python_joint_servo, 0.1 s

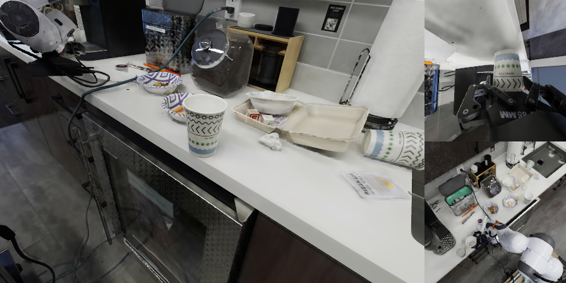R joints 47 12 -34 -143 121 126 -151, 515 248 67, 46 78 -43, -85 52 2, 88. Camera 200 -692 299, 67 49 -56, 64 -77 9
arm.servo_j([0.812, 0.205, -0.587, -2.499, 2.116, 2.207, -2.639])
arm.gripper.move(0.088)

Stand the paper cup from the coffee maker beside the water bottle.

arm.servo_j([0.803, 0.245, -0.584, -2.471, 2.157, 2.173, -2.672])
